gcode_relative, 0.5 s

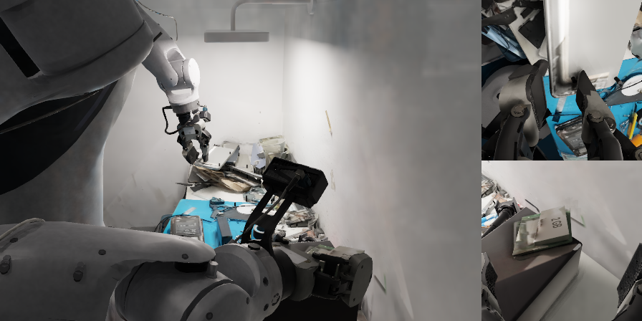R 254 -343 193, 94 25 -25, 26 -97 -1, 121. L 408 323 106, 21 -3 -98, 68 -72 17, 24. Camera -85 -668 483, 51 80 -33, 84 -54 0

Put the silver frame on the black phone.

T2 G91 G1 X-42.3 Y-40.6 Z2.0 A-0.7 B-0.7 C0.2 S10.3
